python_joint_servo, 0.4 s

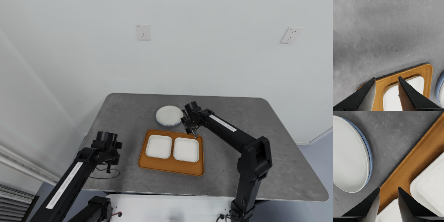R joints 28 108 91 -43 0 89, 421 -82 122, 42 22 -88, -78 -42 -47, 21. L joints -7 56 47 -50 0 -89, 245 266 135, 49 -7 -87, 86 -12 50, 26. Camera -73 23 791, 68 1 -73, 2 -100 0
right.servo_j([0.491, 1.887, 1.586, -0.749, 0.006, 1.553])
right.gripper.move(0.021)
left.servo_j([-0.116, 0.973, 0.825, -0.880, 0.006, -1.551])
left.gripper.move(0.026)

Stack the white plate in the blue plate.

right.servo_j([0.495, 1.708, 1.416, -0.770, 0.007, 1.549])
right.gripper.move(0.022)
